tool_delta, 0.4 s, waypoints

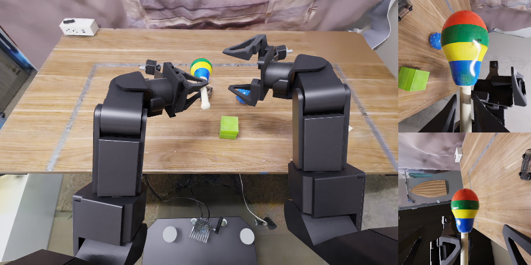R 83 299 347, -83 30 47, 26 95 -16, 99. L 11 310 305, 83 30 48, 25 -95 18, 22. Base. Camera 513, 1 87 50, 100 -2 0

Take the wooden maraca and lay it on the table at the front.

R495505588499498503500 L500500500500500500478 B500500500
